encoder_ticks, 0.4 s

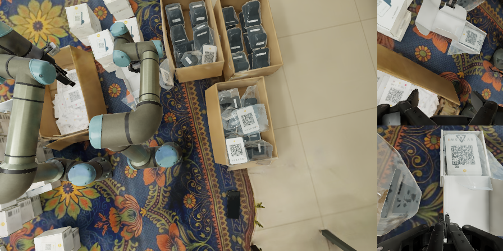R joints 84 -71 95 -95 -97 -16, 507 -182 133, -35 -7 -94, -20 98 0, 3. L joints 69 -87 81 -74 -104 -142, 457 126 364, -27 -16 -95, -80 -52 31, 88. Camera 68 -365 1240, 7 -1 -100, -21 -98 0
3001,1238,3133,966,949,1869,3,2830,1063,2970,1209,863,430,88

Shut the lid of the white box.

2979,1065,3310,751,1011,1795,0,2830,1063,2970,1209,864,430,87
